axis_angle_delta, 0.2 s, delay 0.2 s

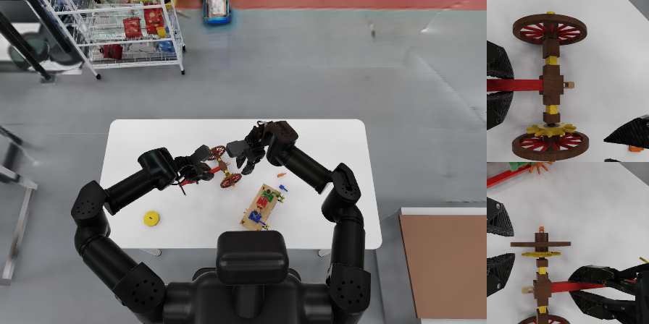R 489 28 121, -21 33 -92, 87 49 -2, 22. L 499 160 55, 25 -43 -87, -87 -49 -1, 14. Camera 29 1 1346, 37 1 -93, 1 -100 -1

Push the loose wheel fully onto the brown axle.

right position: -0.4 0.5 -1.7; rotation: -0.85 -0.32 0.41 0.3; gripper: 2.0
left rotation: 0.59 -0.36 0.72 0.1; gripper: 0.0
